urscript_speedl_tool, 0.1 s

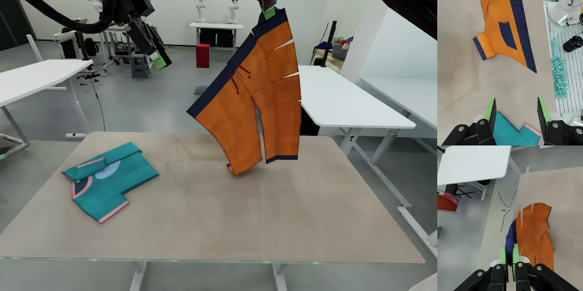R 110 38 549, 47 73 50, 26 42 -87, 12. L -135 157 535, 53 83 -16, -3 -17 -99, 54. Camera 578, 2 61 79, 100 -3 0

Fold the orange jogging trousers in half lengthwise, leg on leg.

speedl(in_tool([0.000, 0.000, 0.000, 0.00, 0.00, 0.00]), a=5) # right
rq_move(254) # right
speedl(in_tool([0.057, 0.072, 0.110, 0.17, -0.08, -0.45]), a=5) # left
rq_move(86) # left
